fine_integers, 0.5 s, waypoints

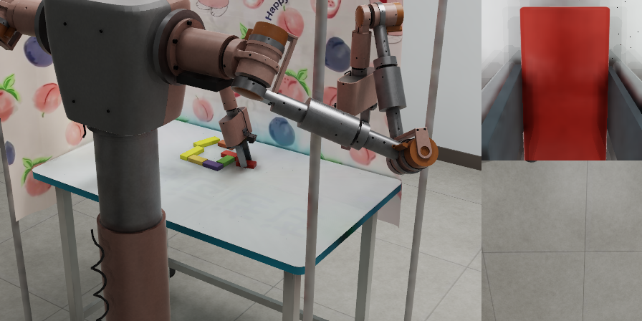R 260 -488 325, -1 -1 -100, 100 -2 -1, 78. L 563 32 19, 6 -28 -96, -98 -21 0, 29. Camera -1244 -1203 1015, 75 52 -41, 57 -82 0
25969,-48823,32482,-22400,-22007,163,7800,56336,3159,1854,22891,-18469,3250,2923

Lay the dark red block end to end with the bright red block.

25954,-48842,32484,-22401,-22008,177,7800,56289,3106,3548,22892,-18462,3244,2256
